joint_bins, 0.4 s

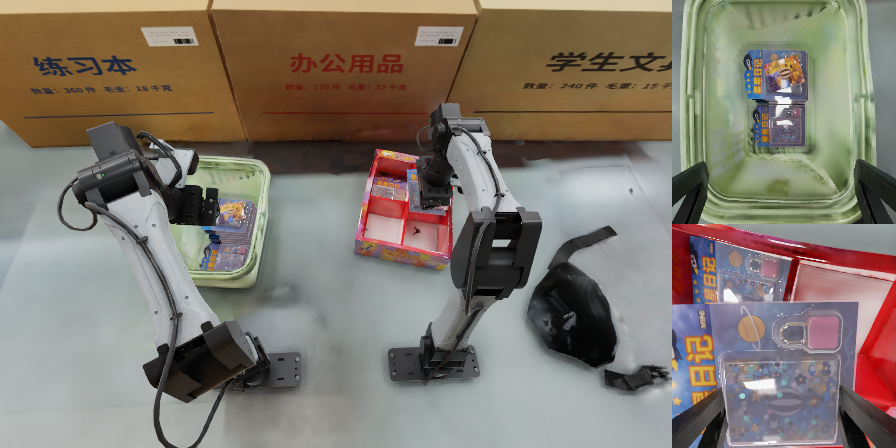R joints -3 104 93 -71 -2 90, 369 -212 157, 15 2 -99, -99 4 -15, 69. L joints 27 78 95 -85 13 30, 259 291 292, 43 -4 -90, -10 -100 0, 96. Camera -108 34 867, 49 -3 -87, -4 -100 1

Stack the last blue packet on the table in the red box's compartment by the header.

115 145 137 141 124 142 167 128 128 128 128 128 128 251
